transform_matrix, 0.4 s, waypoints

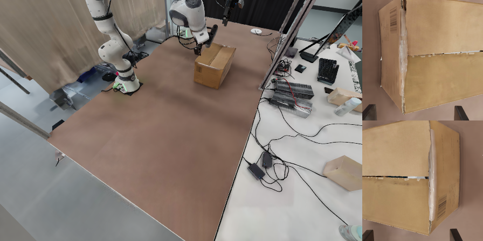R 502 -257 336, 0 50 -87, 0 -87 -50, 80. L 504 179 336, 1 -51 -86, 1 -86 51, 80. Camera 846 -1152 849, -29 50 -82, 87 49 -1
right matrix: 1.000 0.002 -0.001 0.502 0.002 -0.865 0.501 -0.257 0.000 -0.501 -0.865 0.336; gripper: 0.080
left matrix: 1.000 0.012 0.007 0.504 0.014 -0.863 -0.506 0.179 0.000 0.506 -0.863 0.336; gripper: 0.080

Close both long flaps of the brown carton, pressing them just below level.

right matrix: 1.000 0.002 0.000 0.504 0.002 -0.865 0.501 -0.256 0.001 -0.501 -0.865 0.336
left matrix: 1.000 0.012 0.006 0.504 0.014 -0.862 -0.507 0.179 -0.001 0.507 -0.862 0.336
